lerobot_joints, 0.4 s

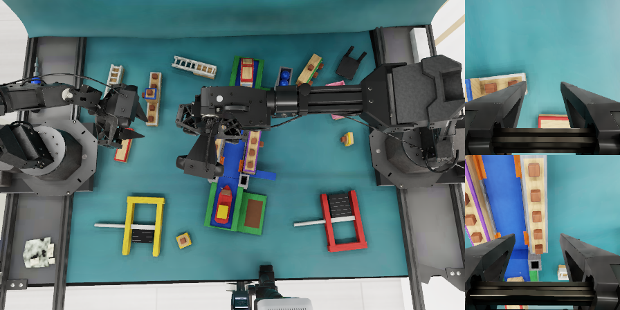R joints -3 32 -24 -4 81 -78, 34 45 138, 7 2 -100, 23 97 3, 49. L joints 33 -25 67 -41 31 75, 67 239 73, -7 -49 -87, -99 17 -1, 38. Camera -164 7 800, 21 0 -98, -2 -100 0
{"right_j1.pos": -3.1, "right_j2.pos": 32.1, "right_j3.pos": -24.3, "right_j4.pos": -3.7, "right_j5.pos": 81.1, "right_j6.pos": -78.1, "right_grip.pos": 77, "left_j1.pos": 33.2, "left_j2.pos": -24.8, "left_j3.pos": 67.1, "left_j4.pos": -40.6, "left_j5.pos": 30.9, "left_j6.pos": 75.4, "left_grip.pos": 59}

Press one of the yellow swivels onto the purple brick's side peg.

{"right_j1.pos": 7.4, "right_j2.pos": 28.9, "right_j3.pos": -21.1, "right_j4.pos": -1.1, "right_j5.pos": 67.7, "right_j6.pos": -43.1, "right_grip.pos": 77, "left_j1.pos": 33.2, "left_j2.pos": -24.8, "left_j3.pos": 67.1, "left_j4.pos": -40.6, "left_j5.pos": 30.9, "left_j6.pos": 75.4, "left_grip.pos": 58}
